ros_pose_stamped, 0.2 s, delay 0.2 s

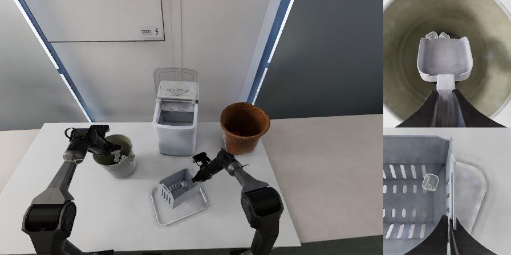R 338 -116 90, 3 45 -89, 59 -73 -35, 3. L 411 302 223, 32 3 -95, 1 -100 -3, 17. Camera -51 -58 939, 65 -3 -76, -2 -100 2
right_pose: {position: {x: 0.3381, y: -0.1158, z: 0.0902}, orientation: {x: -0.927, y: -0.297, z: -0.085, w: 0.214}}
right_gripper: {position: 0.0028}
left_pose: {position: {x: 0.4106, y: 0.3018, z: 0.2230}, orientation: {x: -0.987, y: -0.003, z: -0.161, w: 0.016}}
left_gripper: {position: 0.0172}

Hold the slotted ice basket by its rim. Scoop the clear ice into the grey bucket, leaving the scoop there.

right_pose: {position: {x: 0.3259, y: -0.1110, z: 0.0939}, orientation: {x: -0.925, y: -0.315, z: -0.139, w: 0.160}}
right_gripper: {position: 0.0000}
left_pose: {position: {x: 0.4071, y: 0.2987, z: 0.2200}, orientation: {x: -0.992, y: 0.005, z: -0.122, w: 0.023}}
left_gripper: {position: 0.0000}
